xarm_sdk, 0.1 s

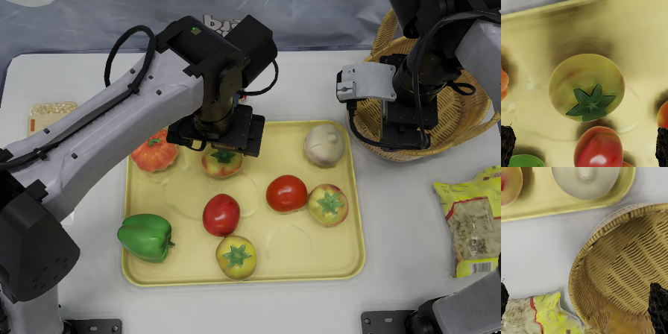R 314 -234 171, -2 -1 -100, 99 -14 -2, 93. L 302 32 115, 0 0 -100, -19 -98 0, 93. Camera 55 -7 721, 32 -2 -95, -3 -100 1
right.set_servo_cartesian([314.1, -233.9, 171.4, -178.8, 0.5, 81.9])
right.set_gripper_position(845)
left.set_servo_cartesian([302.3, 32.2, 114.8, 179.9, 0.0, -11.2])
left.set_gripper_position(844)

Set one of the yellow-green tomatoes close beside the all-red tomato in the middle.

right.set_servo_cartesian([314.3, -233.8, 171.3, -178.8, 0.5, 81.9])
right.set_gripper_position(850)
left.set_servo_cartesian([303.8, 31.5, 81.4, 179.9, 0.0, -11.2])
left.set_gripper_position(850)
